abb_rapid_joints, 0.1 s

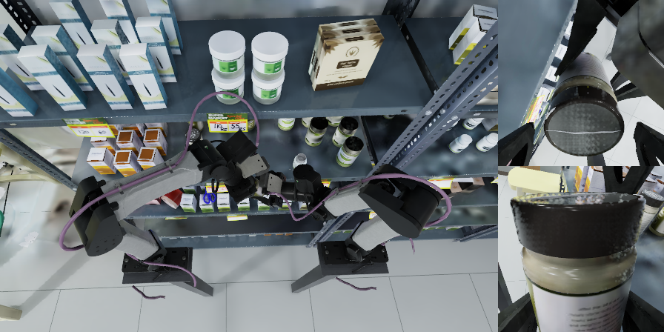R joints 45 88 16 51 -26 -25, 198 -8 100, 28 90 -33, 95 -20 24, 57. L joints -55 85 69 -53 4 10, 186 28 162, 15 -34 -93, -91 -42 1, 75. Camera -158 25 905, 48 -2 -88, -4 -100 0
T_ROB_R: MoveAbsJ [45.0,88.5,16.1,50.9,-26.4,-24.6], vmax, fine, tool0;
T_ROB_R: g_MoveTo 56.7;
T_ROB_L: MoveAbsJ [-54.6,85.0,69.1,-52.7,4.2,9.8], vmax, fine, tool0;
T_ROB_L: g_MoveTo 75.3;

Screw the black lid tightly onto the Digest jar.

T_ROB_R: MoveAbsJ [45.0,88.5,16.1,50.8,-26.4,-24.6], vmax, fine, tool0;
T_ROB_R: g_MoveTo 42.6;
T_ROB_L: MoveAbsJ [-54.8,86.3,70.3,-52.9,4.1,9.7], vmax, fine, tool0;
T_ROB_L: g_MoveTo 75.9;
